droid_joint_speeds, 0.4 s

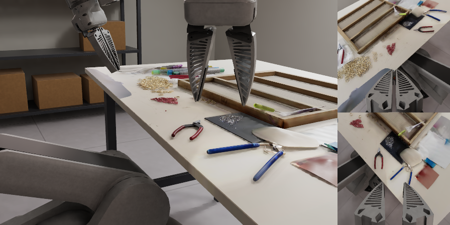R joints 53 -60 -146 -113 100 -62 5, 449 -284 112, 11 9 -99, 68 -74 0, 67. L joints 48 78 31 -135 -103 76 21, 429 193 89, 33 -26 -91, -71 -70 -6, 8. Camera 107 -775 249, 43 86 -27, 89 -45 0

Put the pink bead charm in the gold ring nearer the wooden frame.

[0.02, 0.01, -0.02, 0.00, 0.00, 0.01, 0.00, 0.43, -1.40, -0.34, 1.46, 0.28, 0.62, -0.01, -0.74, 0.92]
